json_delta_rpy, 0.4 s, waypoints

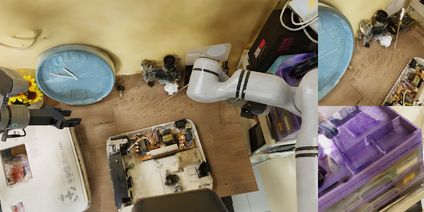R 340 -321 202, -2 -62 -78, -84 43 -33, 39. L 374 221 252, 16 -58 -80, -70 -64 32, 44. Camera 109 12 962, 34 -5 -94, -16 -99 0

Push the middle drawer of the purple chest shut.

{"done": true}
